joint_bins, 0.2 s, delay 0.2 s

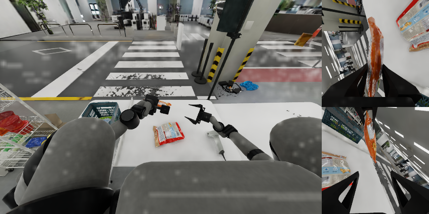R joints 4 39 -10 -90 -9 -51 -30, 512 -122 190, 49 87 -4, 62 -32 72, 79. L joints 1 53 -25 -145 -59 23 -50, 516 87 249, 71 -31 -64, -58 26 -77, 34. Torso joints 684. Base. Camera 65 60 674, 71 -1 -71, -1 -100 0

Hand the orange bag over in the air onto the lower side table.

125 122 128 136 123 120 128 226 123 124 118 132 124 133 126 87 128 128 128 128
